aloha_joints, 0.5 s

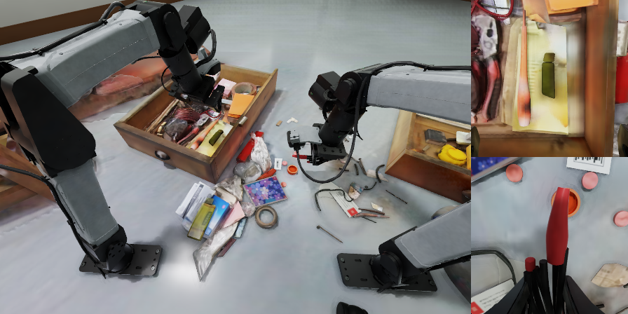R joints 24 92 69 -64 -4 -64, 264 -194 106, 4 10 -99, 100 -3 3, 25. L joints -27 109 111 -73 -1 -3, 380 132 211, 30 -13 -95, -40 -92 0, 97. Camera -82 -2 555, 61 7 -79, 5 -100 -5
[-0.475, 1.903, 1.941, -1.282, -0.019, -0.060, 0.99, 0.426, 1.600, 1.211, -1.110, -0.070, -1.118, 0.26]

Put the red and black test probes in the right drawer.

[-0.475, 1.903, 1.941, -1.282, -0.019, -0.060, 1.00, 0.109, 1.516, 1.406, -1.401, -0.058, -0.828, 0.00]
